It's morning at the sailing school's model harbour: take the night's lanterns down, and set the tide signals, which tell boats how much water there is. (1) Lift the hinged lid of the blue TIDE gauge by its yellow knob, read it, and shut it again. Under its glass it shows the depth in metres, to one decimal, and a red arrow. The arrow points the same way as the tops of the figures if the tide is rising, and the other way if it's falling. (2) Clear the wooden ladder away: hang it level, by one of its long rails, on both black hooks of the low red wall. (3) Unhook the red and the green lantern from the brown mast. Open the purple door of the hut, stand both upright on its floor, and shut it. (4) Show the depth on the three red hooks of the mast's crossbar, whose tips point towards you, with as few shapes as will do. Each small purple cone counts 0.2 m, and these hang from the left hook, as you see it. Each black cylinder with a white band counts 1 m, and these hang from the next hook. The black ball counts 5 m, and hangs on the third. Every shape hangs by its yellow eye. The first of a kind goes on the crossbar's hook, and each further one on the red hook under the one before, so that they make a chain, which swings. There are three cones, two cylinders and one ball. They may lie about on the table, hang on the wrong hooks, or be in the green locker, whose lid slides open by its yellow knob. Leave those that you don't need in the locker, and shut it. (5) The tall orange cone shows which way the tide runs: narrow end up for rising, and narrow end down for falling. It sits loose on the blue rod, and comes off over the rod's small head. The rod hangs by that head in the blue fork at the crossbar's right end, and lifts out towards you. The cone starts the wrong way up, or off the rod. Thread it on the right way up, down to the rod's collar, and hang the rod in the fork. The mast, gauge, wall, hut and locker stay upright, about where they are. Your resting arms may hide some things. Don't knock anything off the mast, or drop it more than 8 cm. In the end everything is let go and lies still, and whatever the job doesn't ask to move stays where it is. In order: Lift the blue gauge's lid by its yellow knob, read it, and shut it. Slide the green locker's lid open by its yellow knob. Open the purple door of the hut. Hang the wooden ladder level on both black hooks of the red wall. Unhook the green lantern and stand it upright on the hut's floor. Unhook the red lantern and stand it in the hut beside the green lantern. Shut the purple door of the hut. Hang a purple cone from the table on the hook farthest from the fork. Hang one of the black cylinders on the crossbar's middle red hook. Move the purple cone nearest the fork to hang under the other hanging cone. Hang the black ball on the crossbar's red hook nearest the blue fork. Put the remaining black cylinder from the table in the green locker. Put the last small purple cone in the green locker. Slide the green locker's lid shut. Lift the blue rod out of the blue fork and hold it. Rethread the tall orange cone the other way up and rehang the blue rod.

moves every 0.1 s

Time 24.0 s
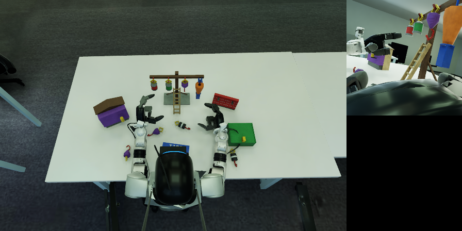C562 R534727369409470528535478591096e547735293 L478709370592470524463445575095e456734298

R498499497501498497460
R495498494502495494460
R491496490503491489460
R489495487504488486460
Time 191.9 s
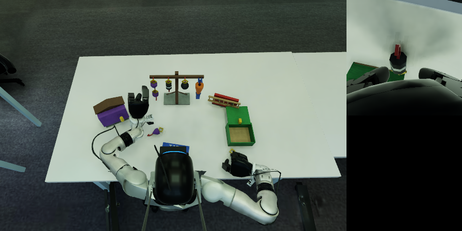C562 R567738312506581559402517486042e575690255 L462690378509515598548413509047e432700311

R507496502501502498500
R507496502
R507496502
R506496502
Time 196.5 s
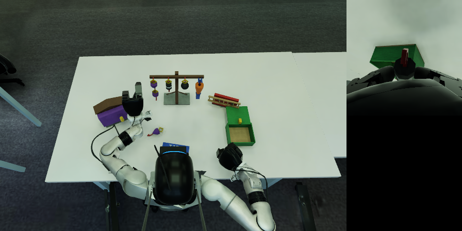C562 R562723318540572557410519539026e569688244 L459684378513512598526404508047e431700310

R498487505504522503490
R500488506504522503490
R502490507503522504490
R503492508502522504490
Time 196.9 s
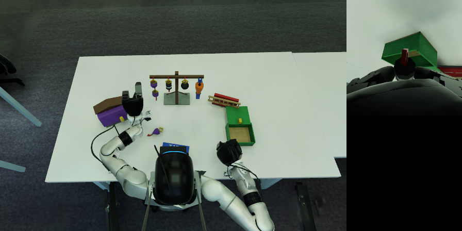C562 R563719321551570550422515560026e568690243 L459684378514512598526404508047e431700310

R504494509500522505490
R505495509499523505490
R506498509498523505490e509553526
R504503508495522505490e510540534
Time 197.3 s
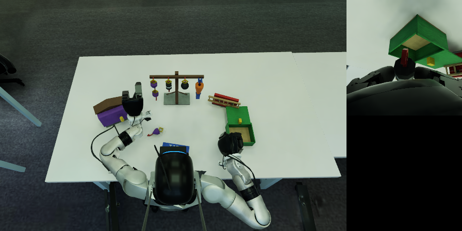C562 R566713327559572536444505582026e573702253 L459684378514512598526404508047e431700310

R504509508491521504490
R506508509491521504490
R511505512494523504490
R512506513493524504490
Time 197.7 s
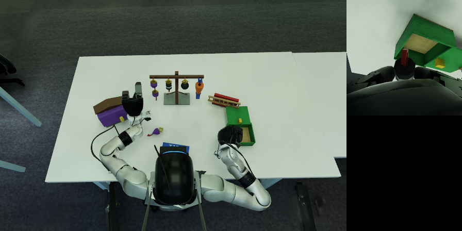C562 R567714332561578516465509593026e577705268 L459684378514512598526404508047e431700310

R513509513491523504490
R514511513490523503490
R516515512487522502490
R518516512485520501490
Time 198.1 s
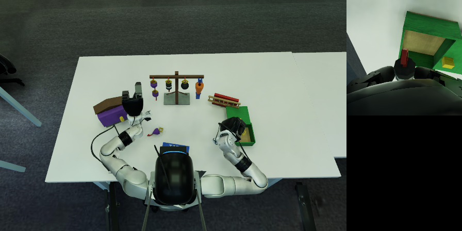C562 R571716338557582492489517598026e577704282 L459684378514512598526404508047e431700310

R523522508482516500490
R527524506480512499490
R526523501482505498490
R522517500486500497490
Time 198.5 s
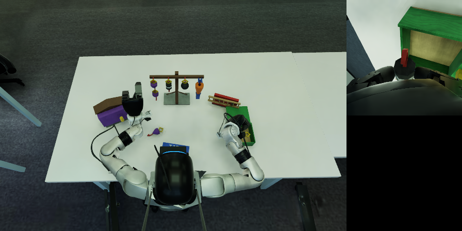C562 R579726339554578467500539592026e576705287 L459684378514512598526404508047e431700310

R514509499491498497490
R508507501497499498490
R504508501
R502505502502499498490
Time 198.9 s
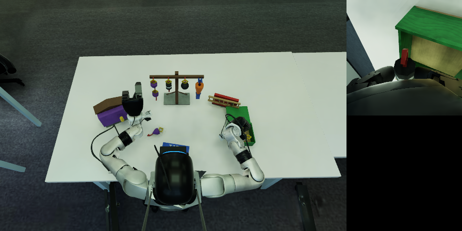C562 R581730339554575462499545589026e576706287 L459684378514512598526404508047e431700310

R502503503502499497490
R502502503502500497490
R502503502502500497490
R502503502502500497490
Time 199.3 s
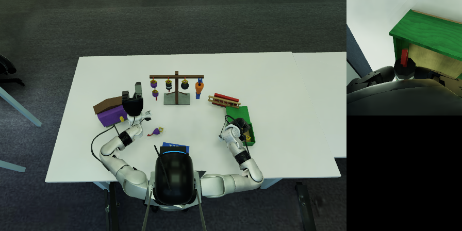C562 R581734339554575463499545589026e575708286 L459684378514512598526404508047e431700310

R502500502502500497490
R502500503502500497490
R502501503502499497490
R502500503502499497490
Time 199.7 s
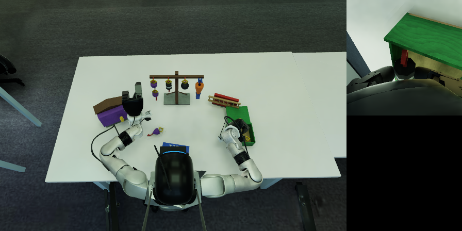C562 R581736339554575463499545589026e575709286 L459684378514512598526404508047e431700310

R502497502502499497490
R501495502502500498490
R501494502
R501494503
R501494503502499498490
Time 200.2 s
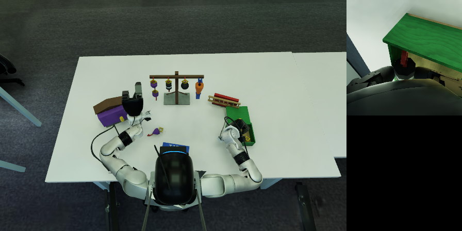C562 R581736339555575463500545589025e575709286 L459684378514512598526404508047e431700310

R501494503
R501496502
R501497502
R501498501
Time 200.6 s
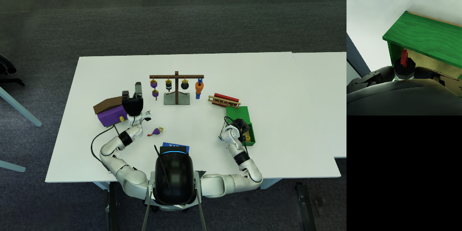C562 R582735339556575464499544590025e575709286 L459684378514512598526404508047e431700310

hold
hold
hold
hold
R500500500500500500528 L498498500500500497500
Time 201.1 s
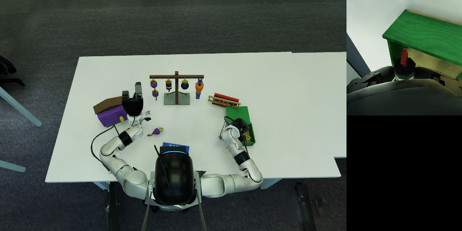C562 R582735339556575464499543590026e575709286 L459684378514512598526404508047e431700310

R500500500500500500528 L496495499500501494500
R498498501500500500520 L493491499500502489500
R497496501500500500513 L493489499501503487500
R494492503500501500509 L493489499501502487500
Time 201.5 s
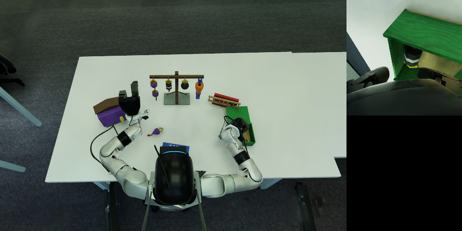C562 R581734340556575465500543590041e575708287 L456681378516510598515401508047e431701310

R491490505499500500507 L494490499501502489500
R488487507499500500506 L498494499500502493500
R485487507498500500505 L500497499500501497500
R477484505496500505500
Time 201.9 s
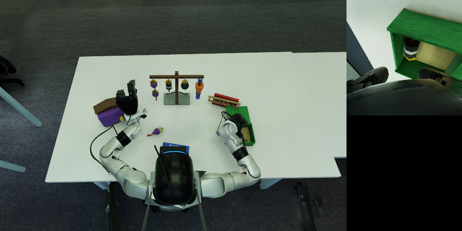C562 R577727343556575465500542591043e574708291 L455679378518509598507401507047e431701309

R471482504494499510500
R477489501494499509500
R475490500494499509500
R471487500494499511500
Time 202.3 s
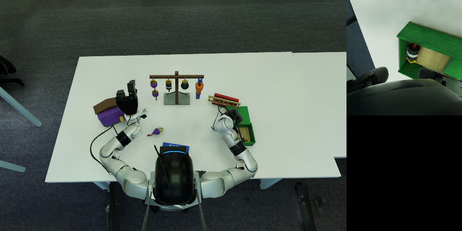C562 R568721344549579462495546589043e572706298 L455679378518509598507401507047e431701309

R465482502494498513500e491487523
R463484500493498513500e491484522
R462488497492499513500
R460491496491500514500
